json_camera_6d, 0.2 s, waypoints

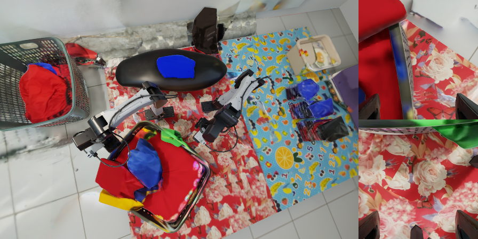R 124 71 770, -32 34 88, -75 -66 -2, 70. L -363 129 696, -27 47 84, -75 -65 13, 69. Camera 1160, 13 -17 -98
{"right": {"position": [0.124, 0.071, 0.770], "rotation": [-0.579, 0.668, -0.468, -0.748, -0.663, -0.021], "gripper": 0.070}, "left": {"position": [-0.363, 0.129, 0.696], "rotation": [-0.611, 0.592, -0.525, -0.745, -0.654, 0.131], "gripper": 0.069}}

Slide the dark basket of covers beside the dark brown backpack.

{"right": {"position": [0.121, 0.101, 0.753], "rotation": [-0.545, 0.662, -0.514, -0.751, -0.658, -0.051], "gripper": 0.069}, "left": {"position": [-0.349, 0.150, 0.702], "rotation": [-0.554, 0.651, -0.520, -0.804, -0.580, 0.130], "gripper": 0.068}}
